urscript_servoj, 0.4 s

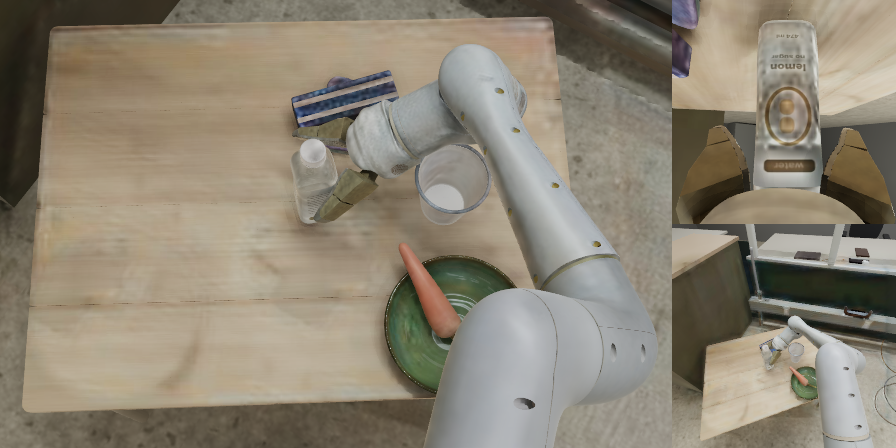R joints 1 68 41 47 19 81 -102, 612 93 112, -40 75 -53, -88 -47 0, 111. Camera 229 -39 1231, 28 7 -96, 24 -97 0
servoj([0.0141, 1.1934, 0.7182, 0.8157, 0.3340, 1.4133, -1.7794])
rq_move(75)

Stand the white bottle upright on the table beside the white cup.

servoj([0.0114, 1.1932, 0.7009, 0.7772, 0.3454, 1.4556, -1.7792])
rq_move(73)
